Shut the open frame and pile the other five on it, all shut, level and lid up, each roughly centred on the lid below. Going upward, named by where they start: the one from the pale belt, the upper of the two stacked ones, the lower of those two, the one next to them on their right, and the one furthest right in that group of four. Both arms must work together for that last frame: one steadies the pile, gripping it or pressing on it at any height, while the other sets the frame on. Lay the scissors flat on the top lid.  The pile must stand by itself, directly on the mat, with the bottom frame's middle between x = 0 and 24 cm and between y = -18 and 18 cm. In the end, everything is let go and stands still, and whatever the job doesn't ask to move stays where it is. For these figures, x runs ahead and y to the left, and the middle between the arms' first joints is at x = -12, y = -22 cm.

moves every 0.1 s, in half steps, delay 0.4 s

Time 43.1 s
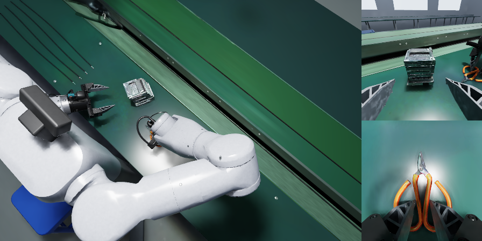C573 R479753309480597517564500577021e531632264 L430729344587534535537500407082e342643356

R501474504
R501488504e503498489
Re503504491
hold
hold
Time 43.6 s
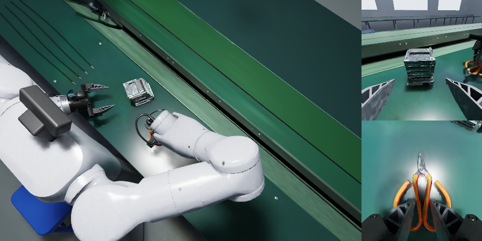C573 R479746309480597516564500577021e532627262 L430729344587534535537500407082e342643356

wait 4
R497486505500504500490
R493470513500506500490
R489438526502510499490
R486416538502516499490
R475402556504518499490
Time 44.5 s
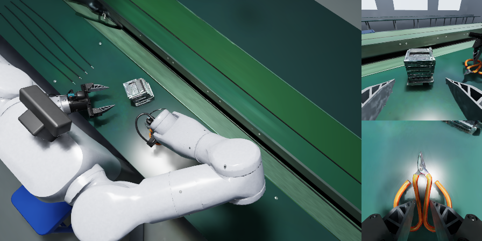C573 R479744309480597516565500576021e532627260 L430729344587534535537500407082e342643356

R469398568503518497490
R453434592504512499490
R442470610504506499490
R434496612e438494619
R430502612500502500490e427494617
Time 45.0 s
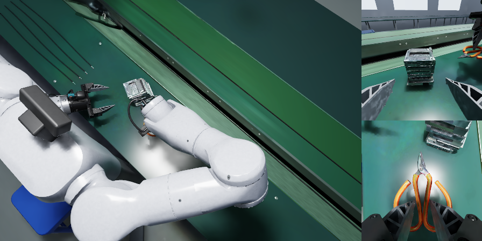C573 R474727316483597518575501566021e531622261 L430729344587534535537500407082e342643356

R441506602
R449508591501502497490
R465522550
R482530522e468502533
R495526504e478490517
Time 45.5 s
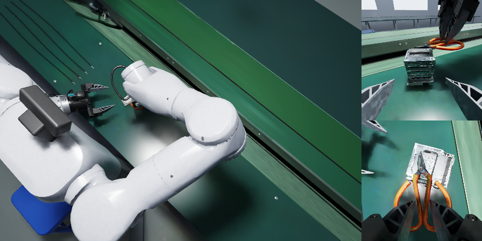C573 R460721343484597520579501561021e520620282 L430729344587534535537500407082e342643356

R503512501
R503504503501500497518
R503502503502500499518
R503500503500500500515
R504502501e493490504
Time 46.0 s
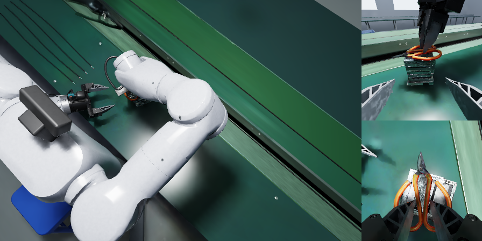C573 R454726351484597520579501561021e512622292 L430729344587534535537500407082e342643356

R504502501e493490504
R504500501
hold
hold
R503488497
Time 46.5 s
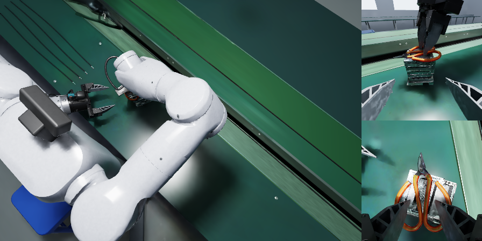C573 R454726352484597520579500561037e511621292 L430729344587534535537500407082e342643356

R505476494
R509456489
R514440483
R519434480e510438464
R522438476e507436460
R522454483
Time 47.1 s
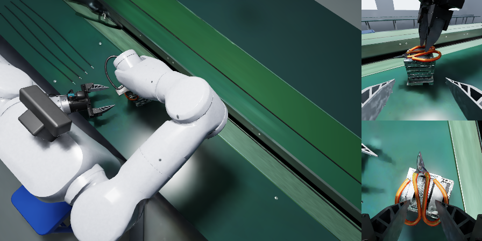C573 R455723351485597520579500561037e511618291 L430729344587534535537500407082e342643356

R517470488
R508486493
R501494497e495488497
Re494490500
hold
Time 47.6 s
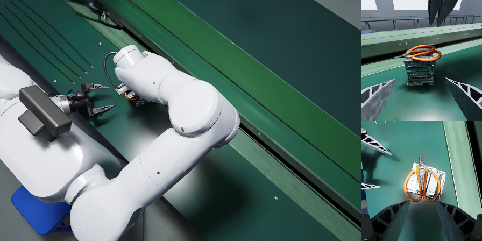C573 R459710346484597520579500561037e513607284 L430729344587534535537500407082e342643356

hold
hold
hold
hold
hold
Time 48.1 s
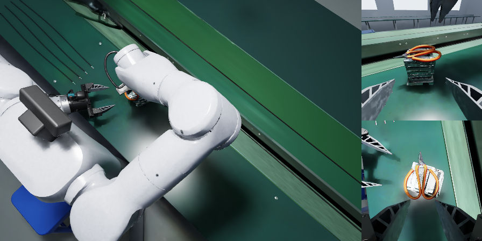C573 R460709346485597520579500561037e513604283 L430729344587534535537500407082e342643356

hold
hold
hold
hold
hold
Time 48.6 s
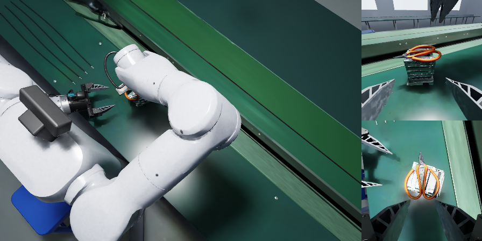C573 R459709345484597520579500561037e513604283 L430729344587534535537500407082e342643356

hold
hold
hold
hold
hold
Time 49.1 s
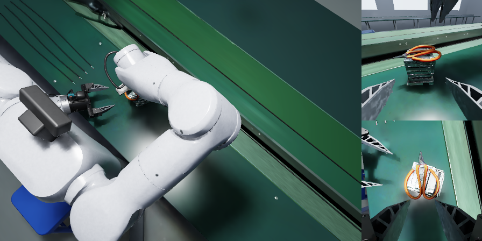C573 R459709345484597520579500561037e513604283 L430729344587534535537500407082e342643356

done
